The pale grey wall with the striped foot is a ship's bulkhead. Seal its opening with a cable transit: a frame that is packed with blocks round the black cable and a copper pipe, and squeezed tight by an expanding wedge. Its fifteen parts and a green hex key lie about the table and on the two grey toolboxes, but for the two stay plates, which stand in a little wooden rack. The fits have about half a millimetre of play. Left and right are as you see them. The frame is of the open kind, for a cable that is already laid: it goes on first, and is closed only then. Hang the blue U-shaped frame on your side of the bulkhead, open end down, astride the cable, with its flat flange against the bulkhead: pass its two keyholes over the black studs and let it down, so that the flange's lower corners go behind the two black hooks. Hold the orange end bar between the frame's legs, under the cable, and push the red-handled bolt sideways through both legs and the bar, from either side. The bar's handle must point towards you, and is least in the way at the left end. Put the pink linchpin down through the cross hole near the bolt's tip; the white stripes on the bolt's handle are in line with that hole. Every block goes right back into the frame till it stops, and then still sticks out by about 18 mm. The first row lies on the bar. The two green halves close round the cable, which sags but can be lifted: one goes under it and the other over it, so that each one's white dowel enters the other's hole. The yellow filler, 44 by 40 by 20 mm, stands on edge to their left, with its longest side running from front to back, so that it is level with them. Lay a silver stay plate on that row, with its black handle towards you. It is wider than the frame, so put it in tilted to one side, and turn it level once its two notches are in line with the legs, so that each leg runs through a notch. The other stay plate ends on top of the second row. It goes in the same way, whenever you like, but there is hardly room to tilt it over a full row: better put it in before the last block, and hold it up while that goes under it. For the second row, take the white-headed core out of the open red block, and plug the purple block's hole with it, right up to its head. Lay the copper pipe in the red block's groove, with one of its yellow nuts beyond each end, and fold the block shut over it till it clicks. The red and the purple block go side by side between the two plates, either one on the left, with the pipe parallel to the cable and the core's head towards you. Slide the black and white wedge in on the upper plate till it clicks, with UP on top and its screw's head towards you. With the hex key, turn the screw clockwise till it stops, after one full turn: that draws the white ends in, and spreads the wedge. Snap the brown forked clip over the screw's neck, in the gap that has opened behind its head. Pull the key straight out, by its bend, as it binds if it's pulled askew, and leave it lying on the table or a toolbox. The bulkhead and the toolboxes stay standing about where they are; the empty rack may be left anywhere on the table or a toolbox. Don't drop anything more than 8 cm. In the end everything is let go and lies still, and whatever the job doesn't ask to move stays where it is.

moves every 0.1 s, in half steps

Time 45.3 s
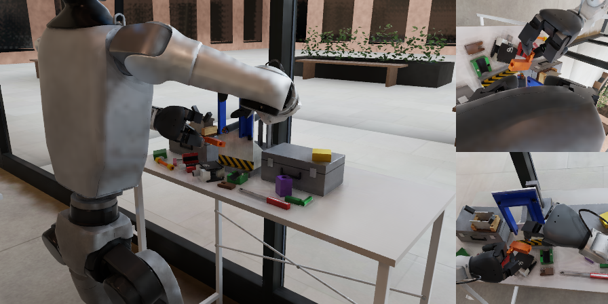C517 R503548476455568558448427544034e515526403 L485574495571548552554510416010e410539488

R567570489476568537500 L555544502523448459494
R568572483473566536500 L545528500524450463494
R567572476471566536500 L529504512519468476494
R566574469471566536500 L523486517511486488494
R563576456468566536500 L510486518506496498494
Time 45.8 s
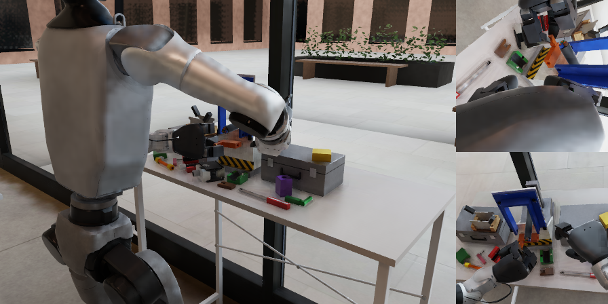C517 R517565470467570563500433574034e512531395 L494577498561527575576506435010e424546483

R562578449466564535500 L508492501
R555578439465564536500 L503498495e515486511
R551580431464564534500 L505498493e516484512
R546578422462562536500 L501502492
R545576415461562534500 L496506493
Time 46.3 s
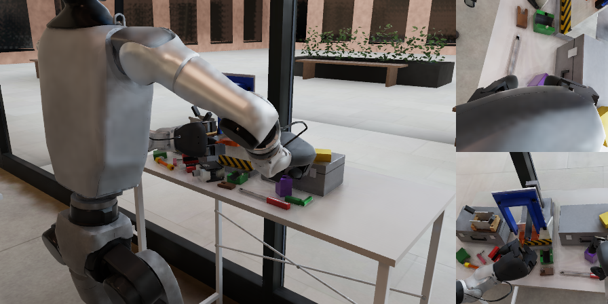C517 R528580458476578558548458577034e509534390 L494576498561526575576507435010e426544484

R537566420465554530500e486510481 L502500496
R529556427469546525500e487510485 L502498496
R516530457481526514500 L503498497e514490507
R506514479491510505500 Le512490508
R498506491
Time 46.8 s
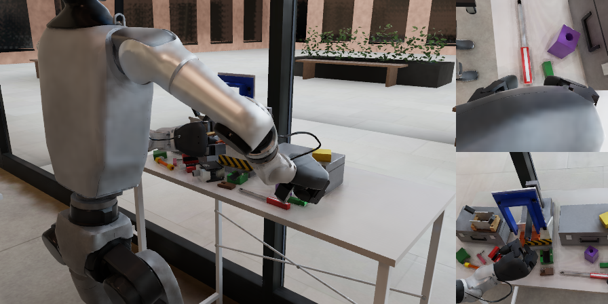C517 R534590446479584551575481563034e507535388 L495576497562526574575507435010e427543485

R495504494 L497502500
R495504494 L498500501
R495506494
R497504497
R499502498
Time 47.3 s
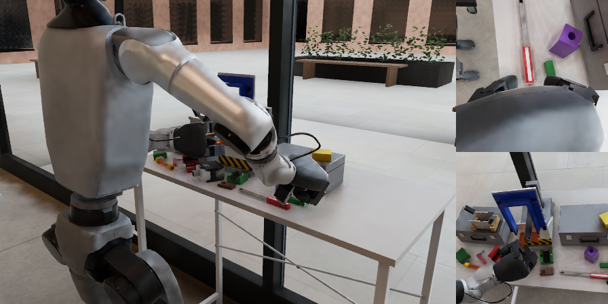C517 R534590445478584550575481564034e507535388 L494577497561526574576507435010e427543485

hold
hold
hold
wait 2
L501500502500496497494
L501498502500490494494
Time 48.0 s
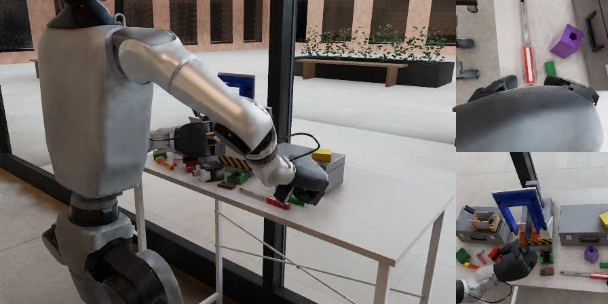C517 R534590445478584550574481564034e507535387 L495576497561526575576506436010e427543485

L501496504502486493494
L498496507502486493494
L498496504502492496494
L498494504e511490506
L498494501e512486511
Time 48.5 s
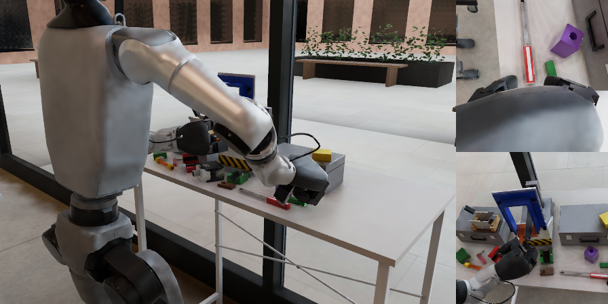C517 R534590445478584550574481564034e507535387 L495574498557522579581504441010e429543484

L497496497
L499502496
L506502492
L506498495504500505494
L500494500509500511494
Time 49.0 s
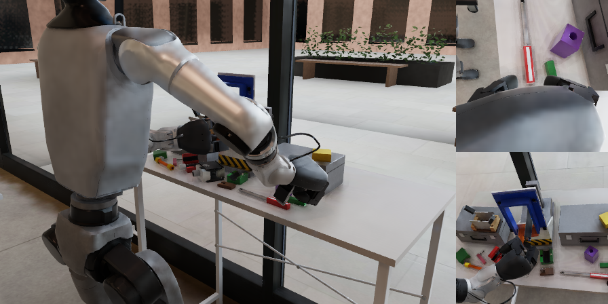C517 R534590445478584550574481564034e507535387 L495574498556523580581505442010e430541486

L499492498512502514494
L499492496510502515494
L499492496508502512494e514468517
L497490497505502509494e516470515
L497492500
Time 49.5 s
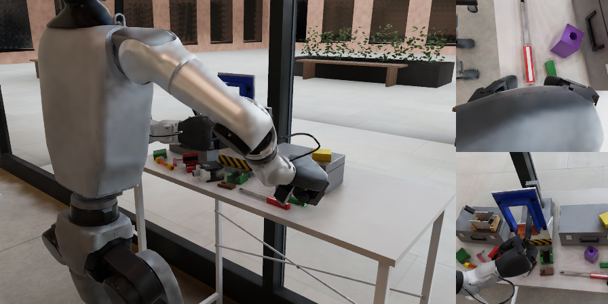C517 R534590445478584550574481564034e507535387 L495571498555522581580516442010e432535489

L498490501
L501492502
L501494502
hold
hold
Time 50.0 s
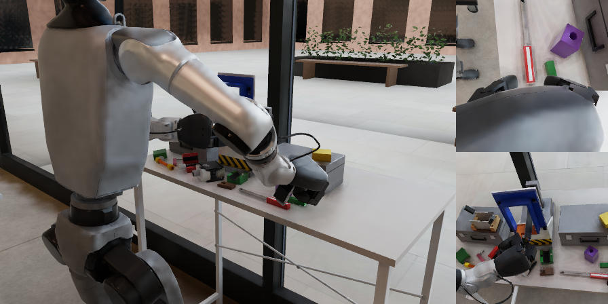C517 R534590445478584550574481564034e507535387 L495570498554523581580516442010e432533490

hold
hold
R498504501498500501489
R497510505497500500489
R495514507499500498493
R497516508
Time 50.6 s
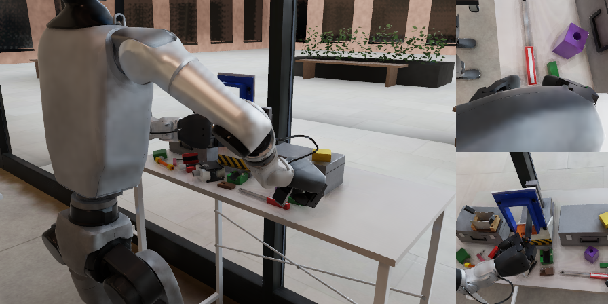C517 R533592446478585549574482564029e506537388 L495570498554523581580516442010e432533491

R500510506
R499510508
R499510508
R498512510
R498514510
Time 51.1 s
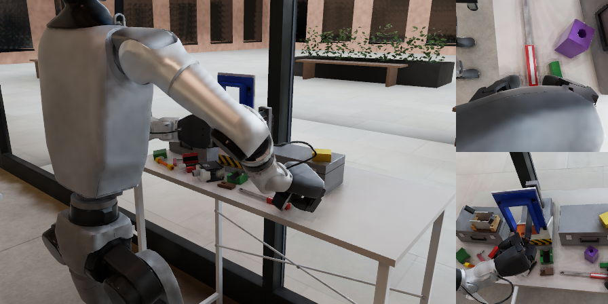C517 R533595446479585549574482564028e506539390 L495570498554523581580516442010e432533491

R499510508
R498506507
R500500500
R500500500500500500500
hold
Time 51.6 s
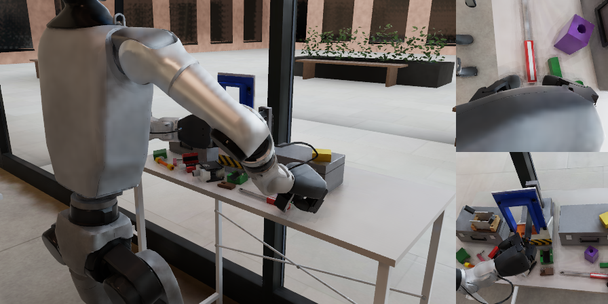C517 R534595445480585548574481564029e506538390 L495570498554523581580516442010e432533491

hold
hold
R499486496
R502472490
R500472494492484494500
R497480505485468489500
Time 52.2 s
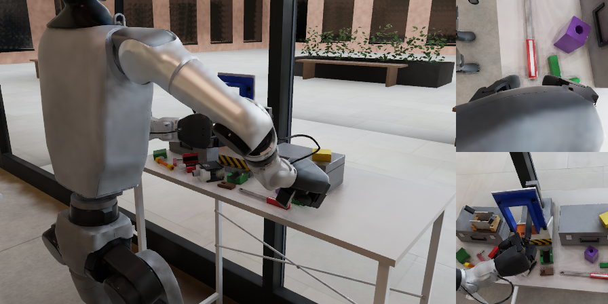C517 R535592444480587544571481568028e507535388 L495570499554523581580516442010e432533491

R492488512474450483500
R491492514472444480500
R494496511473450481500
R497500508476458484500
R500500503485476489500
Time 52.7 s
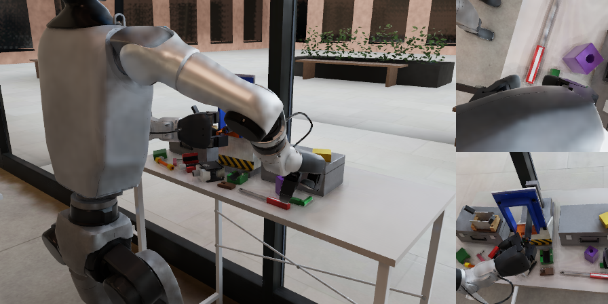C517 R533590447480595522542488590028e510531391 L495570499554523581580516442010e432533491

R500500500492488494500
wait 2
R503496503
R503496503
R503496503
R503498503
hold
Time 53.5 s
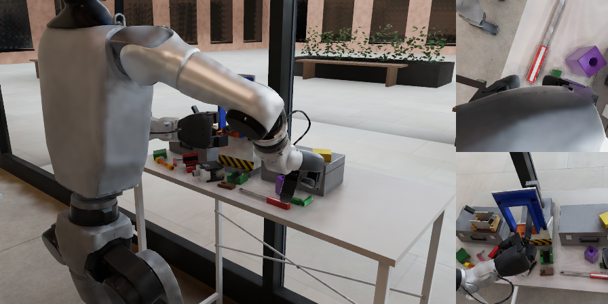C517 R533590447481597518537490592028e511531391 L495570499554523581580516442010e432533491

hold
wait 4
R498506501
R498512501
R500516503
R500518500
